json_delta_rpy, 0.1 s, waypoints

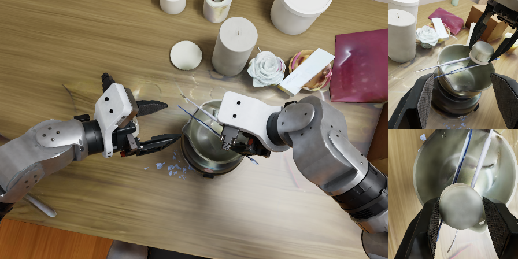R 298 -44 148, 4 42 -90, 99 -12 -1, 40. L 289 71 189, 46 -83 -32, -80 -55 25, 55. Camera 155 35 705, 24 -1 -97, 19 -98 6

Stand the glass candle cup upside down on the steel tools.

{"right": {"position": {"x": 0.0, "y": 1.5, "z": -2.7}, "rotation": {"roll": -0.1, "pitch": -0.1, "yaw": 0.5}, "grip": 0.63}, "left": {"position": {"x": -0.2, "y": -0.3, "z": 0.3}, "rotation": {"roll": -0.6, "pitch": 0.1, "yaw": 0.0}, "grip": 0.68}}
